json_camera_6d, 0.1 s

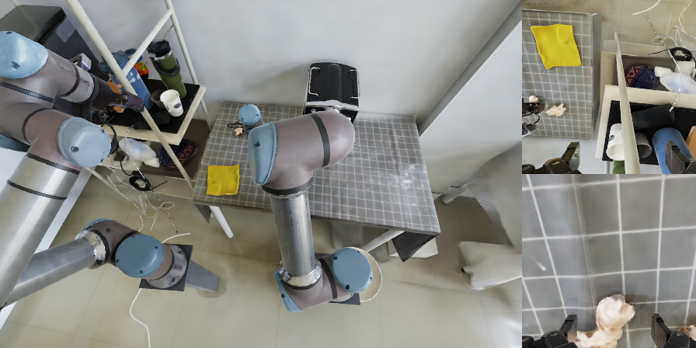R -2 -178 1145, 13 11 99, -97 -19 15, 78. L -394 -196 697, 7 0 100, -100 -5 7, 88. Camera 930, -4 -49 -87
{"right": {"position": [-0.002, -0.178, 1.145], "rotation": [-0.205, 0.975, -0.083, -0.970, -0.191, 0.151], "gripper": 0.078}, "left": {"position": [-0.394, -0.196, 0.697], "rotation": [-0.053, 0.999, 0.002, -0.996, -0.053, 0.070], "gripper": 0.088}}

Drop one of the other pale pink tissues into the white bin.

{"right": {"position": [0.000, -0.177, 1.152], "rotation": [-0.211, 0.974, -0.076, -0.968, -0.198, 0.153], "gripper": 0.038}, "left": {"position": [-0.394, -0.196, 0.697], "rotation": [-0.053, 0.999, 0.002, -0.996, -0.053, 0.070], "gripper": 0.088}}
